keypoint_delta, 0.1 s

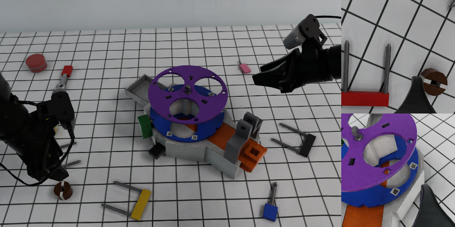R 174 428 448, -74 55 38, 56 19 81, 34. L -219 497 289, 27 96 -1, 42 -13 -90, 49. Camera 581, -2 77 63, 100 2 0

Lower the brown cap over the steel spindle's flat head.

R503501499497493500490493494 L500511491477503482484504494
